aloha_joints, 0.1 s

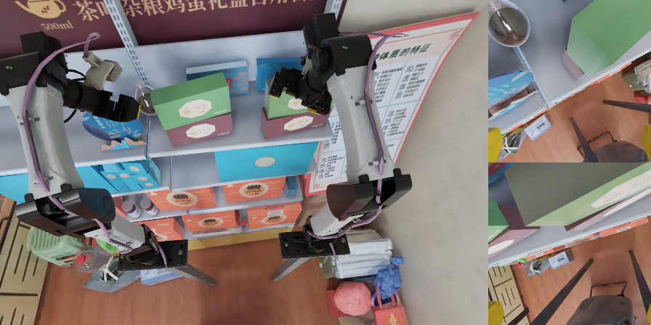R joints 7 88 112 -89 -9 28, 306 -187 575, 39 20 -90, -26 -91 -31, 94. L joints 14 90 113 -89 23 33, 319 263 579, 44 -30 -85, -42 -90 10, 94. Camera -141 -37 1093, 47 -2 -88, -7 -100 -2
[0.239, 1.575, 1.967, -1.562, 0.401, 0.567, 1.00, 0.120, 1.541, 1.953, -1.555, -0.149, 0.487, 1.00]

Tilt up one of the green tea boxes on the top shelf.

[0.232, 1.629, 2.029, -1.591, 0.531, 0.716, 1.00, 0.190, 1.608, 2.048, -1.582, -0.200, 0.730, 1.00]
